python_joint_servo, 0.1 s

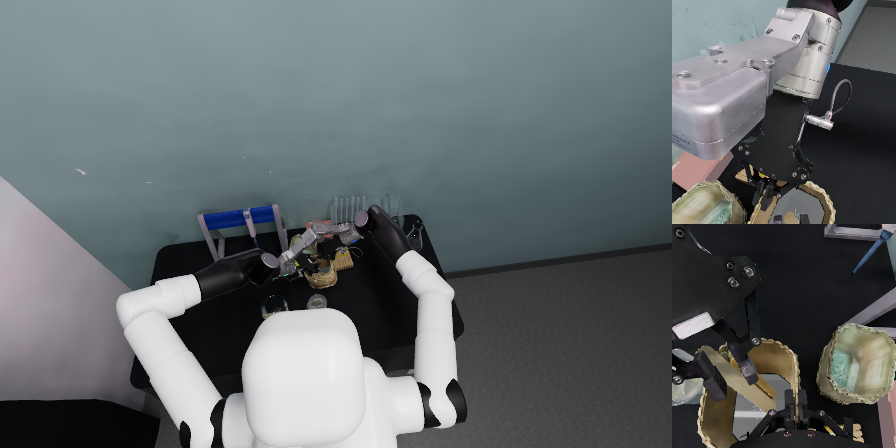R joints 77 20 -78 -43 31 7 68, 563 -7 169, 1 69 -73, 99 8 9, 3. L joints -103 38 117 -99 -89 22 2, 508 11 211, 46 -58 -67, -84 -52 -13, 16. Camera -111 -24 1213, 62 -4 -79, -8 -100 -1
right.servo_j([1.346, 0.341, -1.367, -0.753, 0.540, 0.129, 1.178])
right.gripper.move(0.003)
left.servo_j([-1.793, 0.656, 2.048, -1.731, -1.559, 0.376, 0.038])
left.gripper.move(0.016)

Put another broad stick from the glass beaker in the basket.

right.gripper.move(0.000)
left.servo_j([-1.803, 0.667, 2.046, -1.744, -1.563, 0.384, 0.037])
left.gripper.move(0.017)
